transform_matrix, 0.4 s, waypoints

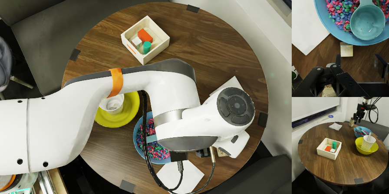R 623 -199 106, -1 1 -100, 36 93 0, 58. Camera 442 -228 827, 14 27 -95, 89 -46 0
matrix: -0.932 0.363 -0.008 0.623 0.363 0.932 0.006 -0.199 0.009 0.003 -1.000 0.106; gripper: 0.058

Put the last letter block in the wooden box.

matrix: -0.944 0.329 -0.002 0.635 0.329 0.944 0.001 -0.216 0.002 0.000 -1.000 0.098
